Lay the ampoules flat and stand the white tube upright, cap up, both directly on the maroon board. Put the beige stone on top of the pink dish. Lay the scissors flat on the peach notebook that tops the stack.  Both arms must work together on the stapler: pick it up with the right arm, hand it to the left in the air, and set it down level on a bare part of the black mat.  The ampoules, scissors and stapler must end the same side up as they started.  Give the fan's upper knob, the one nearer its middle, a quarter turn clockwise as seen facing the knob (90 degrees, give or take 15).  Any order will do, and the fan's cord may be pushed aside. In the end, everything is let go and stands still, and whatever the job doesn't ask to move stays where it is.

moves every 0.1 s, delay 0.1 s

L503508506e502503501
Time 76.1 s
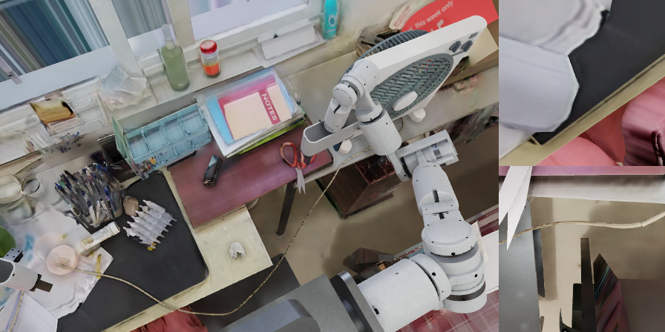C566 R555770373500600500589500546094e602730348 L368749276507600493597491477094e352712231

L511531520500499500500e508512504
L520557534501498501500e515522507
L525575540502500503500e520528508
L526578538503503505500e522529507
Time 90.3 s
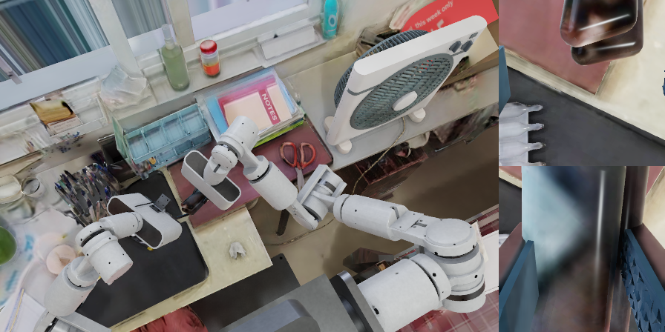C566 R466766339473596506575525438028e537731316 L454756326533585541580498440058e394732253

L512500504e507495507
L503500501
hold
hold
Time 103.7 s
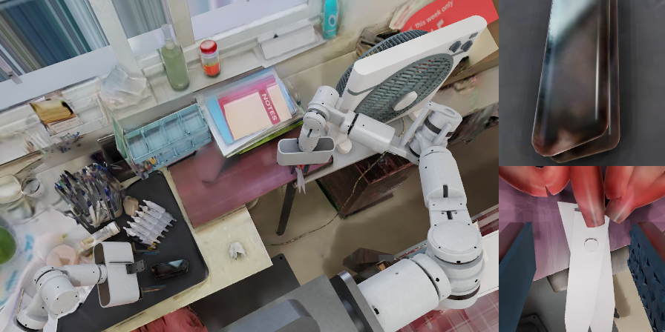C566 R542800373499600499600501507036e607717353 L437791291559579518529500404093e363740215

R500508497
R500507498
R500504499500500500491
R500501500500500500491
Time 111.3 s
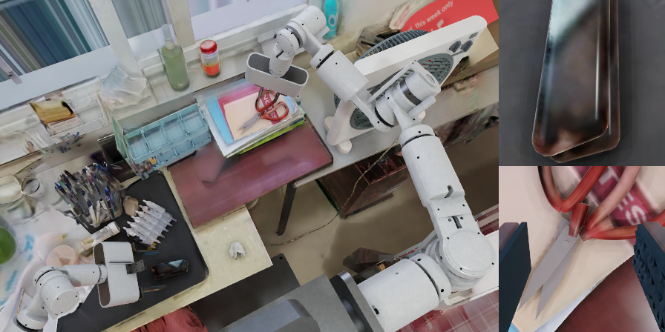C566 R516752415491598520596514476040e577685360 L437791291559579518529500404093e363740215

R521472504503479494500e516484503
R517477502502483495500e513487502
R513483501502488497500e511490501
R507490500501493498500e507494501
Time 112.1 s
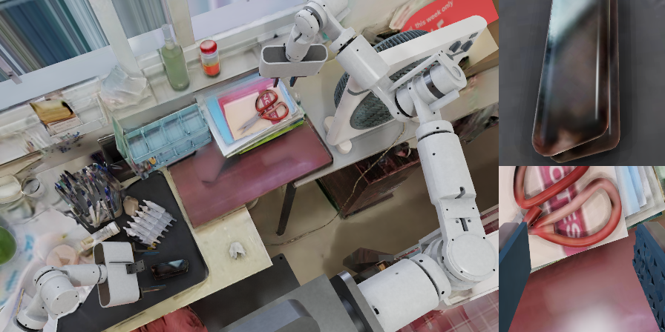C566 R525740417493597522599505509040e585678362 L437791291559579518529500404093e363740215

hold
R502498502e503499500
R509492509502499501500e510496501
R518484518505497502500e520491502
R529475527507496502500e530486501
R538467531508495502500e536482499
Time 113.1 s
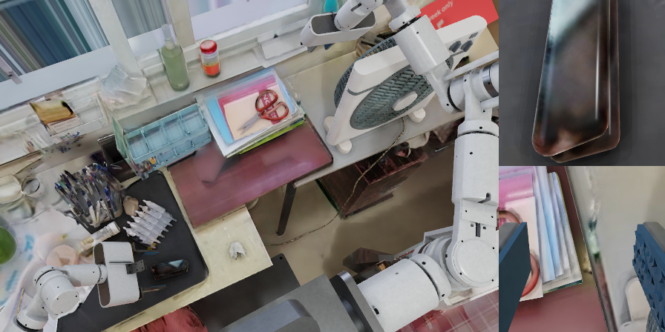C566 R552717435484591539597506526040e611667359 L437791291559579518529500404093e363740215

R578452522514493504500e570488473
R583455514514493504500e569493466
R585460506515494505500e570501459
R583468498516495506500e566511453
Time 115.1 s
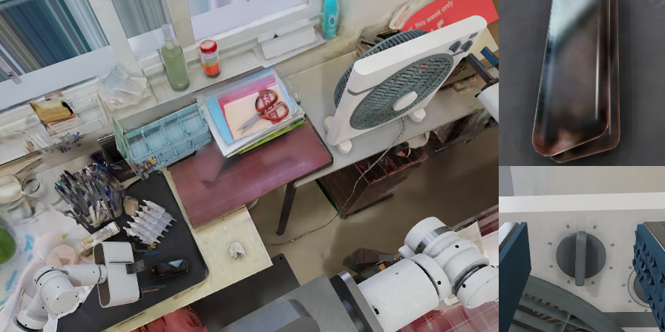C566 R645702415454501589589504546040e664725282 L437791291559579518529500404093e363740215

hold
hold
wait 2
R498503504500500500495
R495506509500500501495
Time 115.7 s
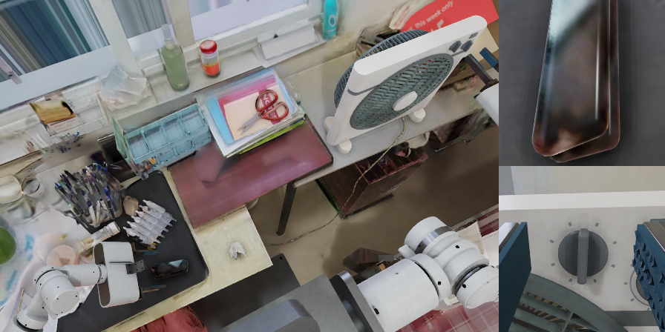C566 R645703415454500589589504546038e664727283 L437791291559579518529500404093e363740215

R494507511500500501491
R494506511500500500493
R494506510
R494506509500500501500
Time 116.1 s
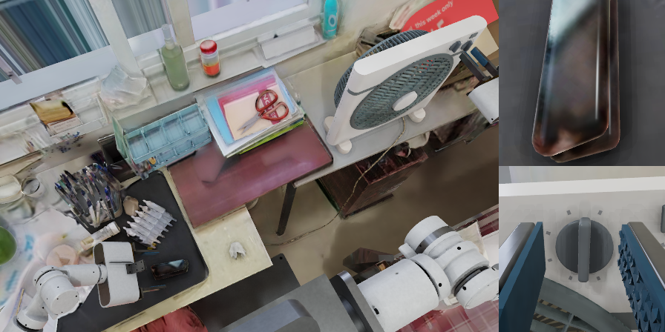C566 R642706419454500589589505546028e663728286 L437791291559579518529500404093e363740215

R494505509
R494505511
R494505511
R493506511
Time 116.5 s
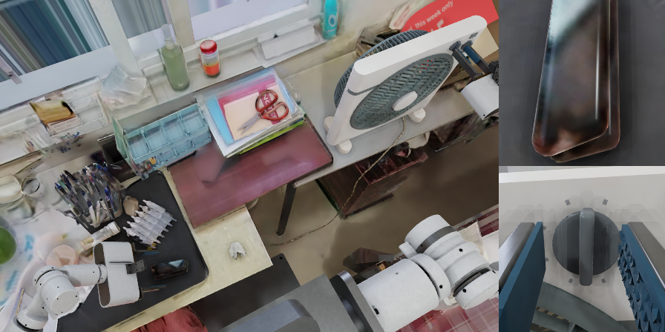C566 R640708423454500589589506546028e661730289 L437791291559579518529500404093e363740215

R495504509
R497502506
R497501505
R498501503500500500495
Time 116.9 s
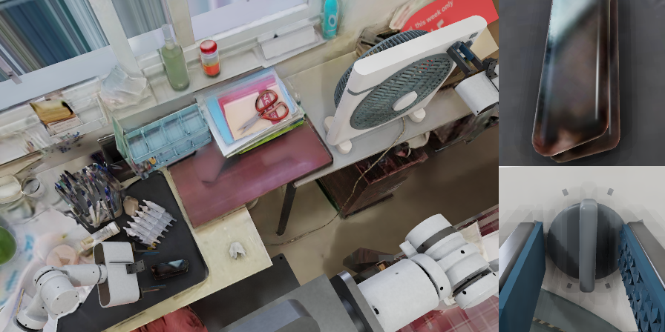C566 R638710427454499589589506546028e660731292 L437791291559579518529500404093e363740215

R500500500500500500495
R500500500500500500491
R500500500500500500491
R500500500500500500491
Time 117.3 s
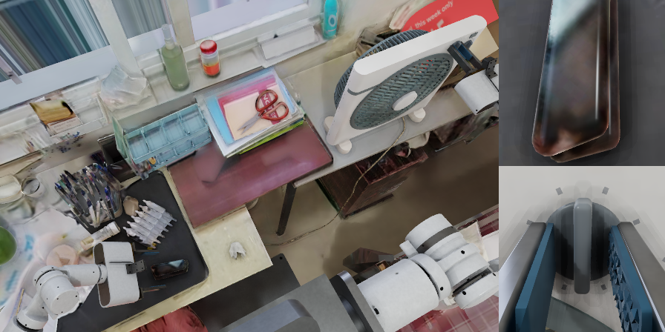C566 R638710427454499589589506546018e660731293 L437791291559579518529500404093e363740215

R500500500500500499493
R500499500500500500494
R500500500500500500495
R500500500500500500495
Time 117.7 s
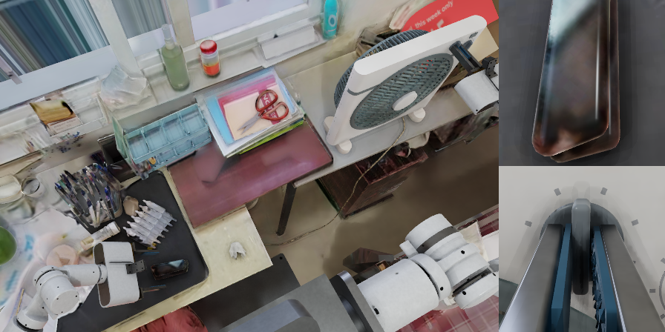C566 R638710428455500589589507545007e660731293 L437791291559579518529500404093e363740215

R500500500500500500495
R499500500500500499495
R499500499491500515506
R500500500483500531500
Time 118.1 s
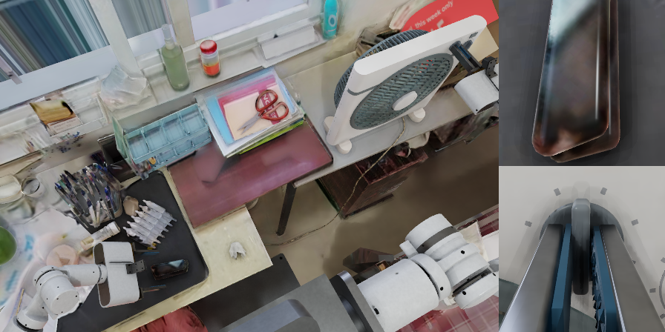C566 R638710428455500589588512545007e660730292 L437791291559579518529500404093e363740215

R500500500481500535500
R500500500481500535500
R500500500481500534500
R500500500481500534500
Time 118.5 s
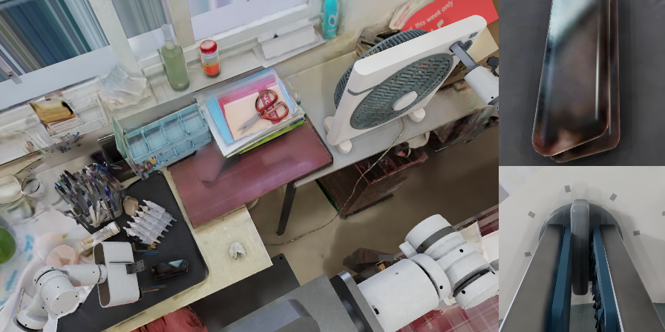C566 R638710427455500589566567534006e663727291 L437791291559579518529500404093e363740215

R499500500481500535500
R500500500481500535500
R500500500481499535500
R500500500481500535500
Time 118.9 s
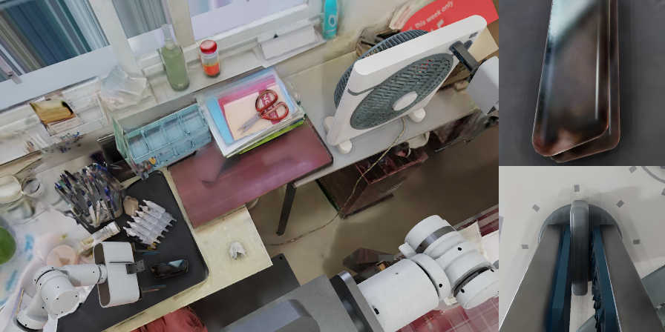C566 R638710427455499589519598510006e666722289 L437791291559579518529500404093e363740215

R500500499489500519500
R500500499498500503500
R500500500500500500521
R500500500500500500521
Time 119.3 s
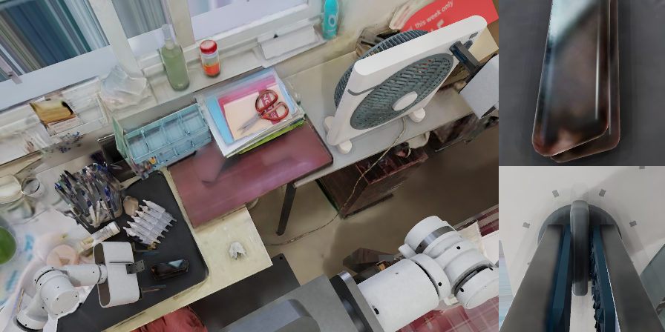C566 R638710427455500589495600498010e668719288 L437791291559579518529500404093e363740215

R499500500500500500513
hold
hold
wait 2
R503497496500500500527
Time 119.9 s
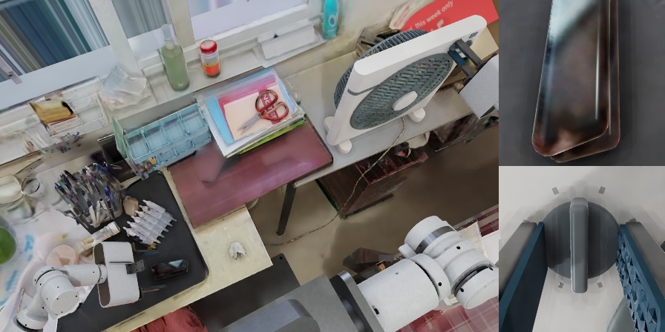C566 R638710427455500589495600498027e668719288 L437791291559579518529500404093e363740215

R505494491500500500527
R506493490500500499517
R506493489e500501492
R504497494e498504496
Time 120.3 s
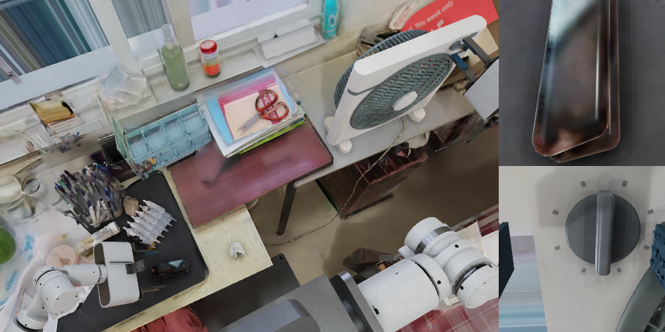C566 R640707424455500589495600498054e669717286 L437791291559579518529500404093e363740215

R503495495500500500531
R504491492500500500531
R505491492500500500521
R504491492500500500507
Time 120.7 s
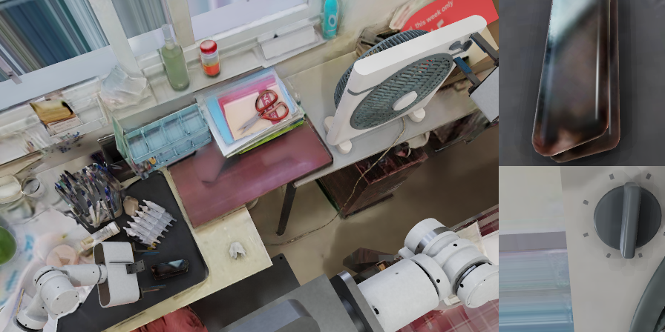C566 R641704421455500589495600498081e669717283 L437791291559579518529500404093e363740215

R503494494
R501498498
hold
hold
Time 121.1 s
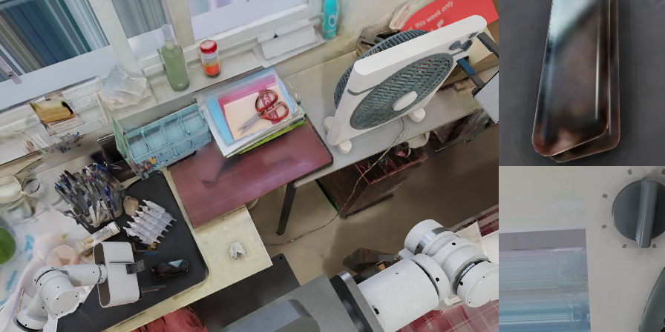C566 R642702419455500589495600498085e670716281 L437791291559579518529500404093e363740216

hold
L496494517502497503500e505501509
L489480548505489507500e514501527
L489475553505487507500e516500530
L495486526503494504500e508499515
L499497506
